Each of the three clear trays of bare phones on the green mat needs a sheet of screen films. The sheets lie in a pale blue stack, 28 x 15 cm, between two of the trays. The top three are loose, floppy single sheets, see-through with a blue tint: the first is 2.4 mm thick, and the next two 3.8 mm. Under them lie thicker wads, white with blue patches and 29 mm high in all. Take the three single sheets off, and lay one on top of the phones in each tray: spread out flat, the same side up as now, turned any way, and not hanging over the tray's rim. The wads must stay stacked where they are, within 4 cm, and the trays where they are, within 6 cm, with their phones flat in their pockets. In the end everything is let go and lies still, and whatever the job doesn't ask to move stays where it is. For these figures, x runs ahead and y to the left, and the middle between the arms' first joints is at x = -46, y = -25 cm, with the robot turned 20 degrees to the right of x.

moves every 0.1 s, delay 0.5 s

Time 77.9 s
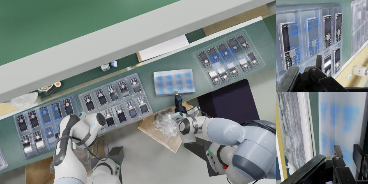C582 R556803292489542590507591459021e598664222 L376770221422556471447417481070e435652154

R495501510503500502500
R494502509503500502500
R494503507502501502500
R495503505
R495504503
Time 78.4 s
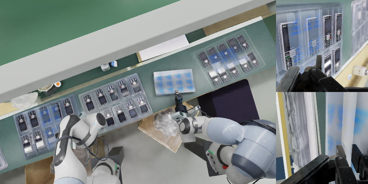C582 R556801294489537592508593464015e597665223 L376770221422556471447417481070e435652154

R495503503
R495503503
R496503502
R497503501
R498502500
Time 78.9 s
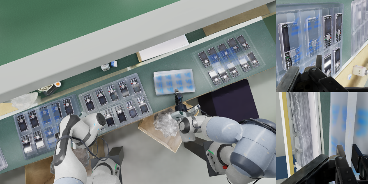C582 R556801296489535593508594466015e597666224 L376770221422556471447417481070e435652154

hold
hold
R500498499
hold
hold
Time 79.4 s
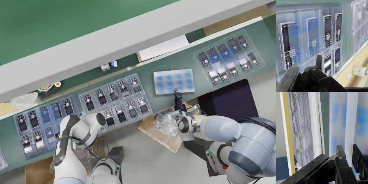C582 R555802297489535593506594466015e596666225 L376770221422556471447417481070e435652154

R501498500
hold
hold
hold
hold
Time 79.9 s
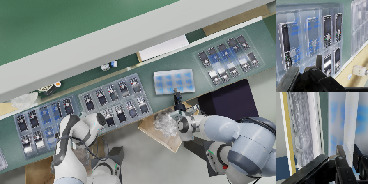C582 R555802297489534593506594466015e595667225 L376770221422556471447417481070e435652154

R501498499500500500485
R501498499500500500485
R501498499500500500486
hold
hold
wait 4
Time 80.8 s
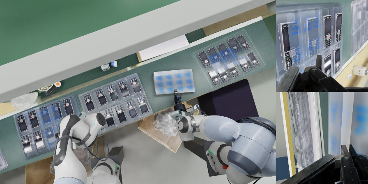C582 R555802297489534593506594466003e595667225 L376771221422556471447417481070e435652154

hold
R501497499
R501494500499500500497
R500483500495500499497
R500474500490500499497
R502456498488500498497
R505440497487500497497
R508431493488500496497
R509427489488500496497
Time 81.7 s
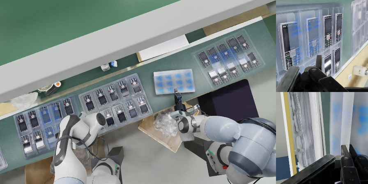C582 R554801297488535593505594465003e598664222 L376771221422556471447417481070e435652154

R509448491492499496497
R508469495496499497497
R509491499498499497497
R508505502498500496497
R505508505498500496497
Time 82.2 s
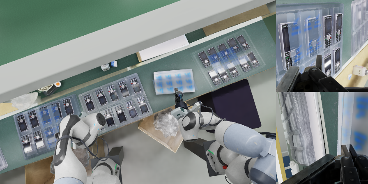C582 R553783295490551585505586449003e612655209 L376771221422556471447417481070e435652154

R503506507498500496497
R501505507498500497497
R499504506
R496503505
R495503503
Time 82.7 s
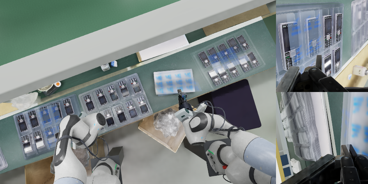C582 R555774292488553584506585448003e622652197 L376771221422556471447417481070e435652154

R495503501
R496502500
hold
hold
R501498500
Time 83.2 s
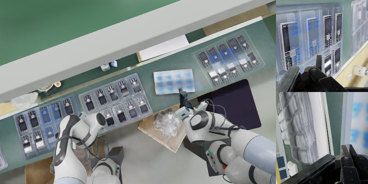C582 R556775294490554583508584446003e621652198 L376771221422556471447417481070e435652154

R502498500
R502498499
R501498499
R501498499
R501498499
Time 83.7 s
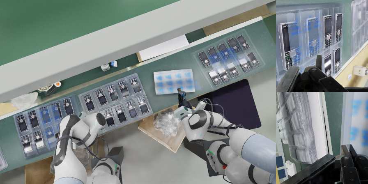C582 R555776294490555583508584446003e620652199 L376771221422556471447417481070e435652154

R501498499
R501498499
R486498497501498500497 L486499495500500500505
R472497495501496500497 L472498490500500500505
R470497495501496500497 L471498489
R461499496500495499497 L470498486500500498505
R456503496500495499497 L472497487
R449505496499494499497 L471495488
R456508497499495499497 L477494490
R455509497499494498497 L477493489
R454509497500494498497 L475492489
R449508496500494498497 L472491488
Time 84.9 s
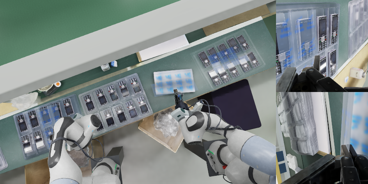C582 R546773291485554583510584447003e619652199 L366771218422555471448417481079e435652153

R457507497500495498497 L477491489
R455508497500495498497 L476491490500501499508
R454508497500494498497 L474490491500501499508
R449507496500494498497 L470490490500501499508
R457508497500495498497 L474490492
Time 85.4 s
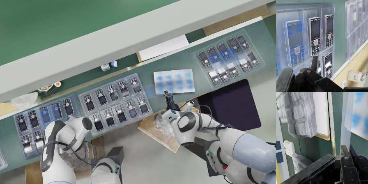C582 R530773289479554581514584447003e614654203 L357771215422555471448417481080e434652152

R455508497500495498497 L482491495
R454509497500494498497 L490491499
R449508496500494498497 L494492502
R457508497500495499497 L495492502
R455509496500495499497 L495492502
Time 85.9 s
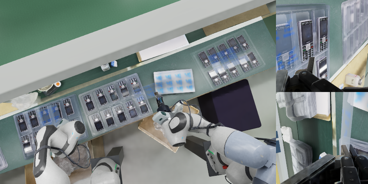C582 R515773286474555579518584448003e608656208 L348770210422556471448417480088e434652151

R454510496500495498497 L495492502
R449509496500494498497 L496493501
R457509497500495498497 L497494500
R455510497500495498497 L499496499
R453510496499494498497 L500498499
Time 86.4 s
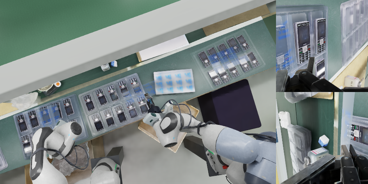C582 R500773284468555577521583449003e602659212 L346770210423556471447417480088e434652150

R448510495499494498497
R456510496499495499497 L502501499
R454512495499494499497 L502502499
R453512495499494498497 L502502499
R448512494499493498497 L502502499
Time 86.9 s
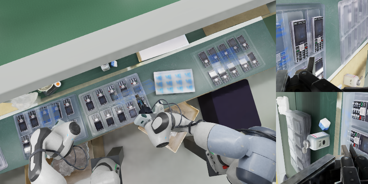C582 R485772282463555575525583451003e596663216 L345768210422556472447417481088e434652149

R455512494499494498497 L502502499
R454516492499493499497 L501502499
R454521489499493498497
R451523487499492498497
R466533482499494498497
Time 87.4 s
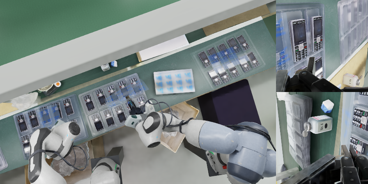C582 R470772280459556572528583452003e589668220 L345768210422556472447417481088e434652148

R483543479499496499497
R498549476500497499497
R506550476
R511546478
R512540480
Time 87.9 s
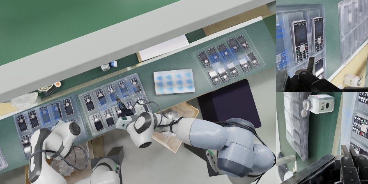C582 R456774275454556569532583454003e582674223 L345768210423557472447418482088e434652148

R509528486
R508526489
R507525491
R507524491
R506522491
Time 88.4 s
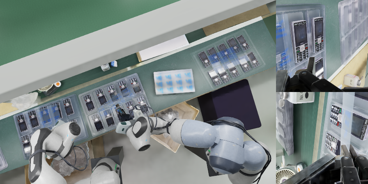C582 R457789267453558567534581453003e577679224 L345768210423557472447418482088e434652148

R505519492
R504517493
R503516493
R503516494
R503516493
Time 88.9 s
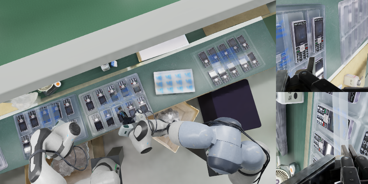C582 R460796263454559567535581453003e576680223 L345768210423557472447418481088e434652148

R502515495
R502512496
R501510497
R500509498
R500508498
